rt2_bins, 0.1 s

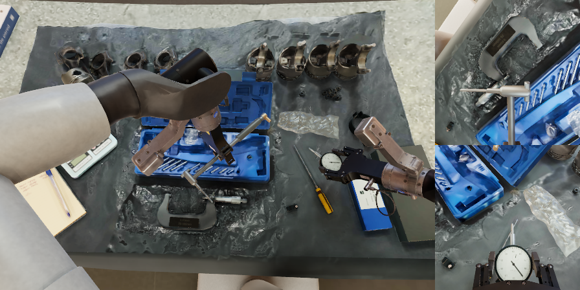R 383 -102 93, 41 56 -72, 80 -60 -1, 54. L 371 176 131, -16 -19 -97, 67 70 -25, 10. Camera 146 163 767, 36 3 -93, 7 -100 0

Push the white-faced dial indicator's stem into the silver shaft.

0 126 129 131 128 127 143 146 126 125 128 128 128 113 255
